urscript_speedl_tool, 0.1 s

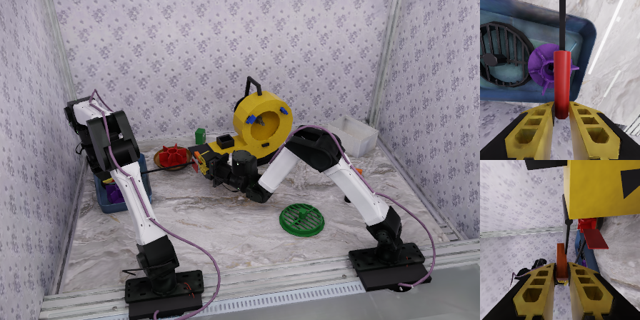R -127 815 1132, -76 -1 65, -5 100 -4, 14. L -415 832 1055, 15 99 -2, 45 -9 -89, 18. Camera 941, 0 58 81, 100 0 0

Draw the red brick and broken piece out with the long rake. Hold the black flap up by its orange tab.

speedl(in_tool([0.000, 0.000, 0.000, 0.02, 0.03, 0.00]), a=5) # right
rq_move(255) # right
speedl(in_tool([0.027, 0.004, 0.017, 0.00, 0.00, 0.00]), a=5) # left
rq_move(255) # left
